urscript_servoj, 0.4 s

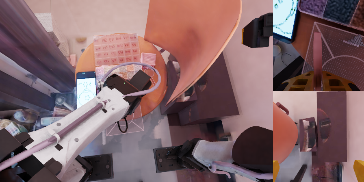R joints -40 90 110 -88 -18 -35, 278 -343 306, 47 1 -88, -1 -100 -1, 94. L joints -44 87 48 -57 -14 -62, 182 63 40, 10 25 -96, 31 -93 -21, 7. Camera 62 16 625, 31 -8 -95, -11 -99 5
servoj([-0.6979, 1.5693, 1.9146, -1.5294, -0.3057, -0.6155]) # right
rq_move(0) # right
servoj([-0.7688, 1.5203, 0.8402, -0.9952, -0.2483, -1.0813]) # left
rq_move(235) # left

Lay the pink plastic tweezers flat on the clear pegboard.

servoj([-0.8949, 1.5850, 0.9012, -1.0327, -0.3910, -0.8890]) # left
rq_move(251) # left
